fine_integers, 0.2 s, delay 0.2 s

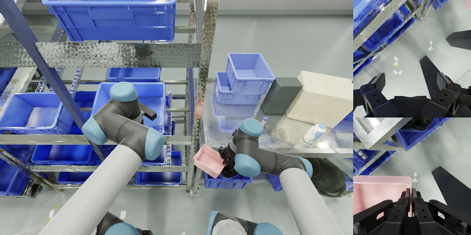R 321 -175 170, 3 10 -99, -60 -79 -10, 3. L 346 221 311, 2 -2 -100, -65 -76 0, 85. Camera -74 65 946, 66 0 -75, 0 -100 0
32103,-17549,16997,-28794,9670,58,322,34580,22102,31051,29365,-10920,403,8495

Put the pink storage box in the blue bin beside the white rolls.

32083,-17540,16983,-28801,9664,49,0,38300,7600,26490,28878,-9803,2984,8494
